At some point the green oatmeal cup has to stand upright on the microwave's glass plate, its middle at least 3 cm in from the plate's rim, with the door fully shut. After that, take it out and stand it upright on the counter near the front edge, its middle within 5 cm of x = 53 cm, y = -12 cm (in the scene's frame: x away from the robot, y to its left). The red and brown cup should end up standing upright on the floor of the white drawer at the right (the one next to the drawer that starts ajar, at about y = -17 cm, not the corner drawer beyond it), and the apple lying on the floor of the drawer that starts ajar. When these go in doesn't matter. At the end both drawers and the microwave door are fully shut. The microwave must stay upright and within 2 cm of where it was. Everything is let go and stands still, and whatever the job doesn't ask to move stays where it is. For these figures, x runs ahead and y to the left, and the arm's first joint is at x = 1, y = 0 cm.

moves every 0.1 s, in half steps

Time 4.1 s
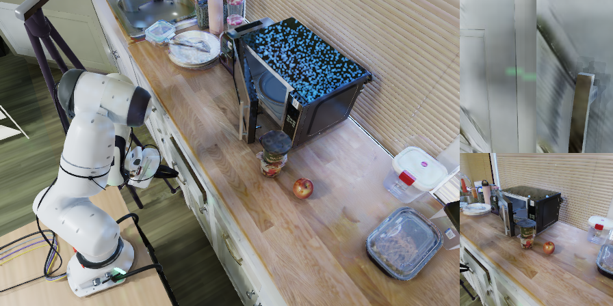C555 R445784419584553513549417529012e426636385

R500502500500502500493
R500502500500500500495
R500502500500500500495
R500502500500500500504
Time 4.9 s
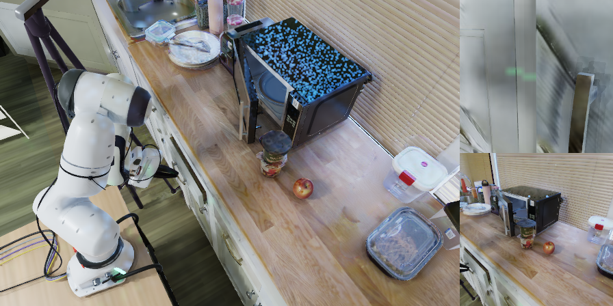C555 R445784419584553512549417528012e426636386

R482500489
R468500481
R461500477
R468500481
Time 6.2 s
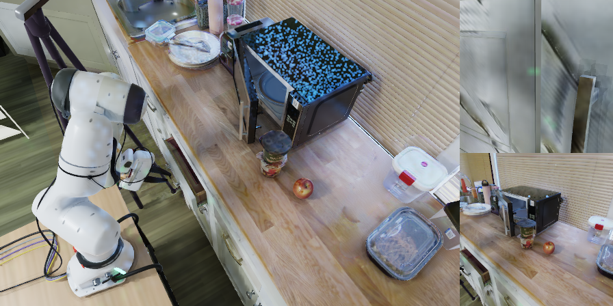C555 R434781416581557513552420530035e423633383

R457432510493490530523
R475446508491490535519
R491466522488492540522
R495464535489492537514
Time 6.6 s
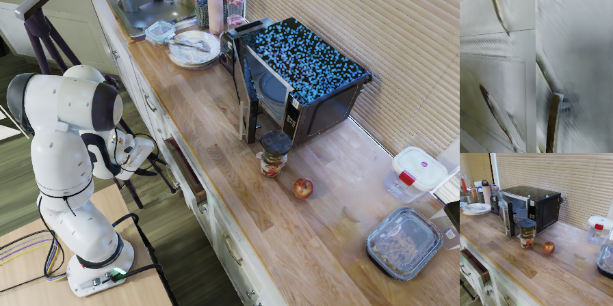C555 R429770420563577514568438539065e417617363

R501476552490494527507
R512488561489498518500
R519500568489500516500
R518508566489500518500
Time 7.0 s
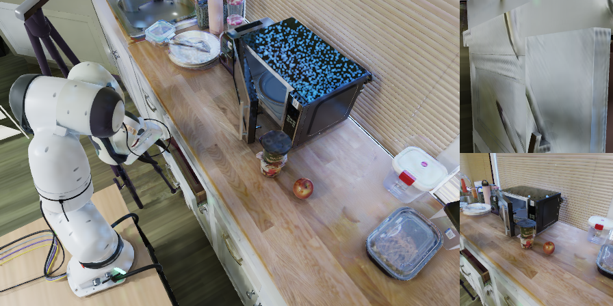C555 R432768433550586509575451544069e421617362

R519510561491500516500
R505538534493500511500
R500558513496500508500
R489554491496500506500
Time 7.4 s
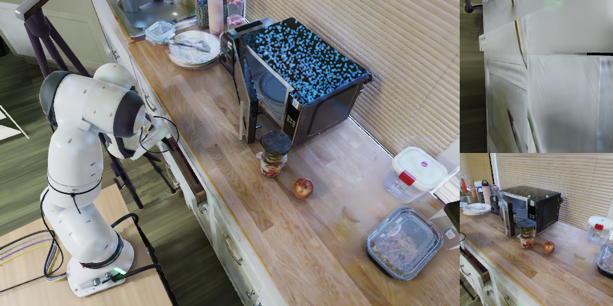C555 R433776438543590505579460546070e428623368

R485532494497500505500
R473508488497500505500
R459504478496500508500
R445500468492500513500
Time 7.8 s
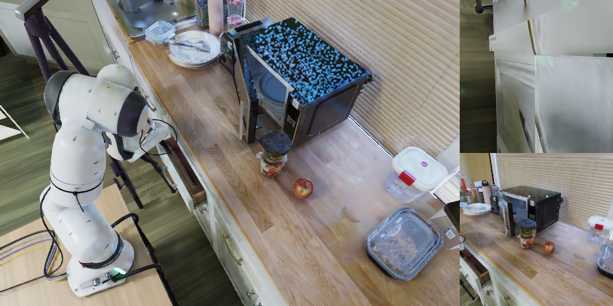C555 R428778436540592502580463547071e429624369

R440500465491500518500
R442498467490500520500
R450496470489500518500
R458496476491500516500
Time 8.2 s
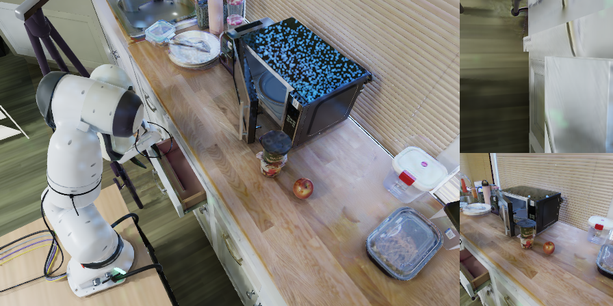C555 R418777430529596496584477549071e428622367

R473498484493500511500
R478498486495500510500
R478498486496500508500
R476498485496500508500
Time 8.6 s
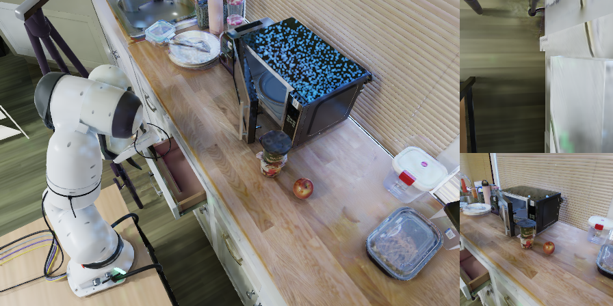C555 R414776428523597493585483549071e428621365

R478498486496500508500
R484498489496500508500
R486498490496500506500
R484498489496500506500
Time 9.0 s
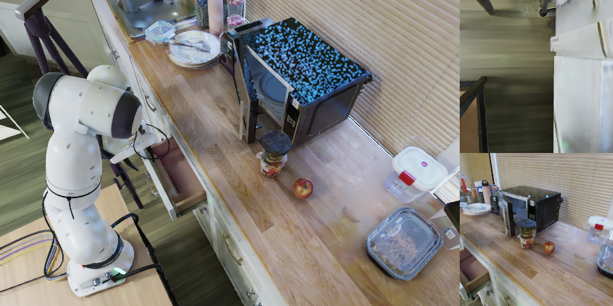C555 R411776426519598490586488550071e427621365

R484498489
R491500492
R495500497
hold
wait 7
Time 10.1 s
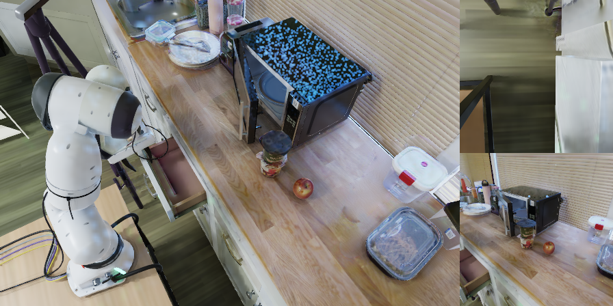C555 R409776425518598490586490550071e425620363

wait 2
R502452499
R504404501
R532378495501504497500
R551390487501510496500
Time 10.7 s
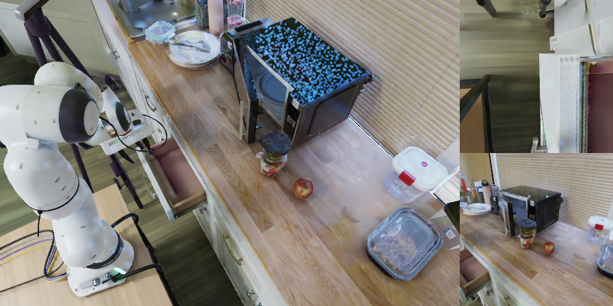C555 R412758425519598490587488548071e406611349

R563402487500514500500e333486413
R566394490500514500500e371502419
R562392490502512499506
R561406486500514500505
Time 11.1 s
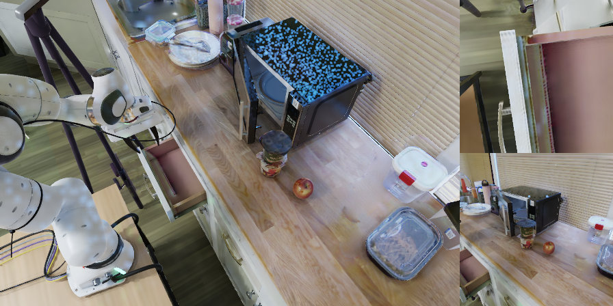C555 R425738423519598489592486538074e381611333

R568408488500514500505
R564402489500514500500
R559402488501514497500
R563404485501514497500
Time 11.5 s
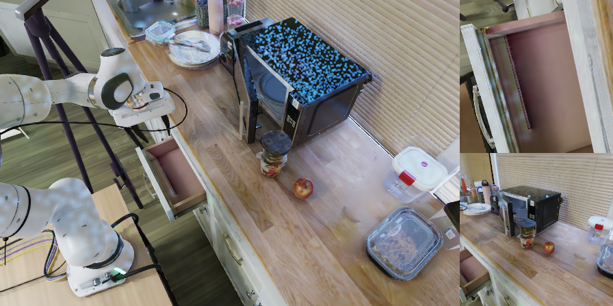C555 R438718420519598489595485527078e375613327

R565402486501512497500
R566400488499512498500
R565400486499514498506
R565402486499514498506
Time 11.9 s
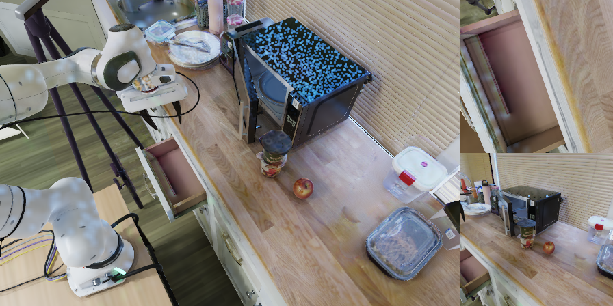C555 R451698418519597488597483517082e373613326

R545436489499508498500e515494501
R521472493e515494499
R504500499
R506496498
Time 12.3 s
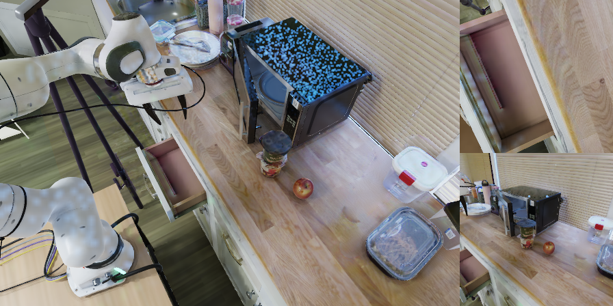C555 R455693418519597487597483515083e375612326

R508494497
R508496497
R506496498
R506496498
R504498499
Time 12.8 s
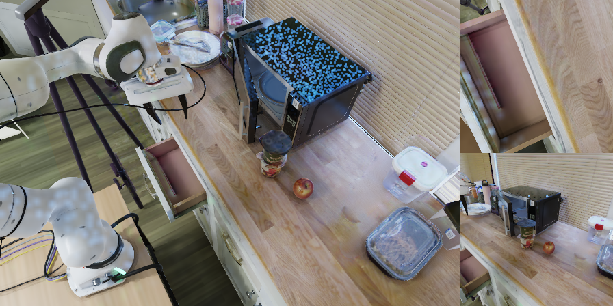C555 R455692417519597487597483515083e375612326

hold
hold
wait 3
R504496501501504502500e505498503
R519488506505514503500e519494506
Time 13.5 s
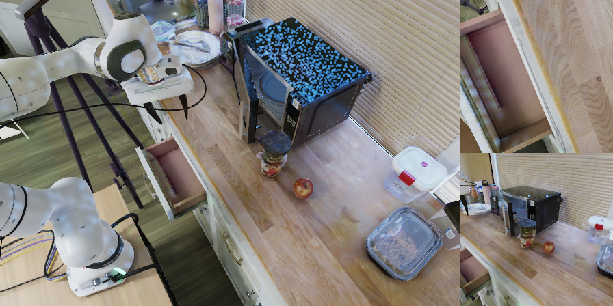C555 R456691417518597487598483512083e377612327

R539478516510524505500e538488513
R562470521515536508500e557484519
R584466518518546511500e573484524
R608462512518556511500e587486526
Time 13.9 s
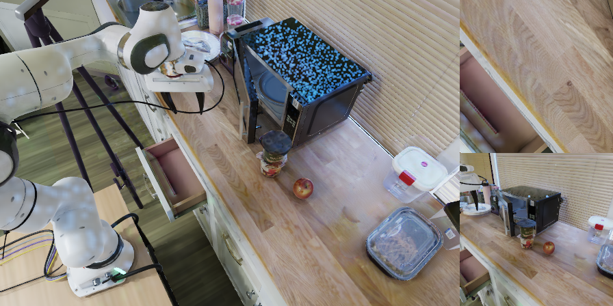C555 R472685421510599495597489479083e388609331

R628466503519564513500e598490528
R647474491516572511500e605496530
R663484470513576513500e609504529
R670494453510578511500e611512528
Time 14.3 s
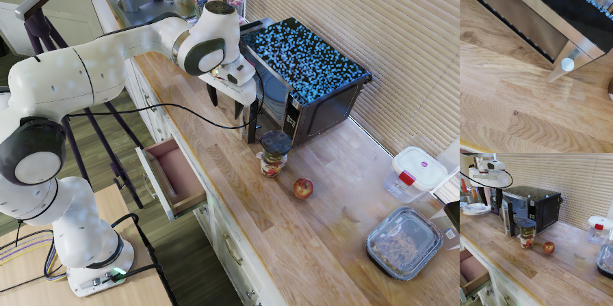C555 R505681416501600504571502430083e410609336

R673504437506580511500e610520526
R668516422503580508500e603526522
R655524414499578504500e596532521
R641526406497572503500e587534515
